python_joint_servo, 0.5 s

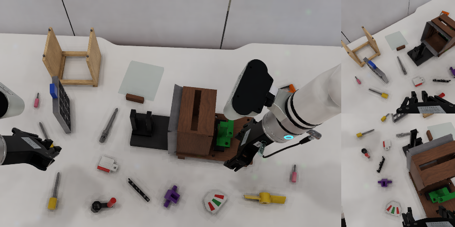R joints 64 82 -143 -78 -92 -59 167, 357 -67 117, 6 30 -95, 93 -37 -5, 60. L joints -17 -42 132 114 -79 -31 -2, 325 273 177, 39 -28 -88, -58 -81 0, 16. Camera 94 51 776, 46 2 -89, 4 -100 0
right.servo_j([1.110, 1.437, -2.487, -1.356, -1.614, -1.032, 2.916])
right.gripper.move(0.060)
left.servo_j([-0.290, -0.739, 2.295, 1.990, -1.374, -0.550, -0.036])
left.gripper.move(0.016)

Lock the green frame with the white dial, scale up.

right.servo_j([1.265, 1.580, -2.594, -1.418, -1.745, -1.139, 3.391])
right.gripper.move(0.061)
